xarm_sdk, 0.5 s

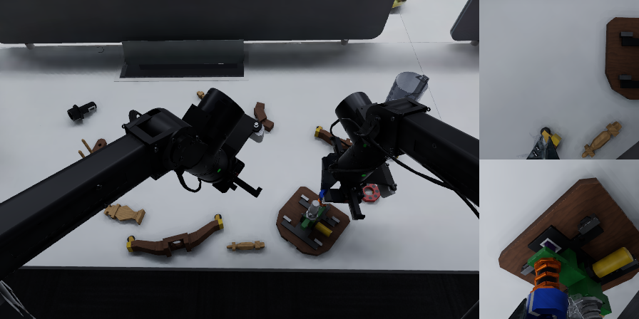R 318 -158 83, -1 27 -96, -100 -7 -1, 26. L 325 34 158, 33 -26 -91, -64 -77 -1, 0. Camera 4 4 707, 54 2 -84, -1 -100 -3
right.set_servo_cartesian([318.4, -158.5, 83.2, -179.6, 15.8, -86.1])
right.set_gripper_position(249)
left.set_servo_cartesian([324.7, 34.1, 158.4, -179.6, -24.6, -39.7])
left.set_gripper_position(0)

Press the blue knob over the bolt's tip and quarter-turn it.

right.set_servo_cartesian([318.9, -157.8, 72.2, -180.0, 15.7, -86.2])
right.set_gripper_position(0)
left.set_servo_cartesian([324.5, 34.1, 158.2, -179.5, -24.6, -39.7])
